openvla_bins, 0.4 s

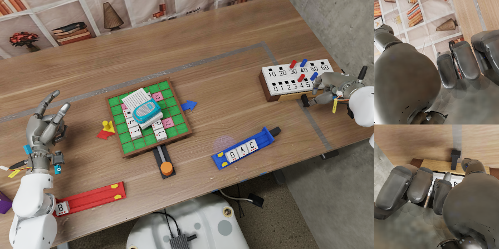R 410 -86 828, -1 44 90, -48 79 -39, 29, tips -62 -144 230, -59 -182 231, -30 -138 133, -6 -138 135, 8 -150 123. L -346 -61 734, 72 -66 22, -57 -39 72, 94, tips -80 113 220, -84 227 218, -35 150 122, -17 156 123, 5 158 114. Camera 783, 0 -44 -90

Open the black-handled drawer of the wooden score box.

130 128 131 128 129 127 80 128 128 128 128 128 128 128 128 128 128 128 128 128 128 128 128 128 128 128 128 128 255 128 128 128 128 128 128 128 128 128 128 128 128 128 128 128
